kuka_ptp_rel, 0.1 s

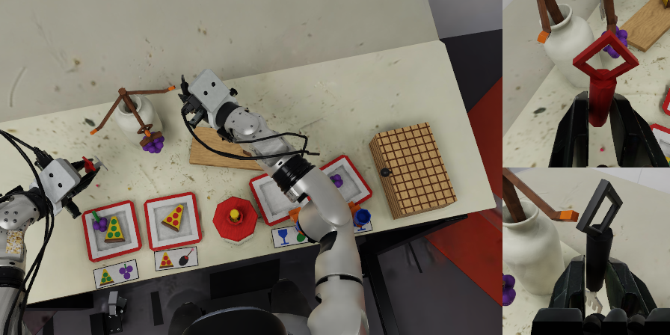R joints -77 -24 44 39 51 21 11, 466 17 138, 71 61 -36, 65 -76 0, 14. L joints -73 86 -83 21 -67 -14 -43, 357 202 140, 56 -66 -49, -82 -50 -27, 14. Camera 68 -26 935, 28 -6 -96, -20 -98 0

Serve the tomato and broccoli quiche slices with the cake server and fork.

R: GRIP(0.0)
L: PTP_REL {A1 -0.37, A2 -1.31, A3 0.34, A4 1.97, A5 -2.83, A6 3.29, A7 -1.05}
L: GRIP(0.0)
